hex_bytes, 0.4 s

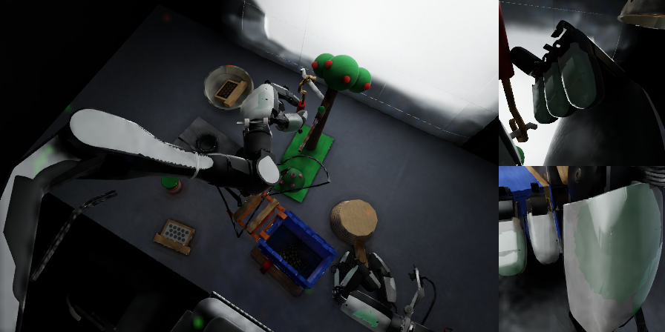R 239 725 73, 7 68 73, 100 -1 -8, 31, tips 34 100 73, 35 44 78, 22 75 8, 38 73 -4, 53 71 -16. L 117 647 401, 90 16 40, -40 1 91, 15, tips 28 -93 77, 26 -51 79, 19 -74 16, 36 -73 4, 52 -73 -8. Camera 740, 0 93 37, 100 0 0

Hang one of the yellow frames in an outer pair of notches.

90B80071F8008008009947FF80C8028008008008008008008008008008008008007D87BC5EB8848678739127F47AA8177FF843817800800800800800800800800800
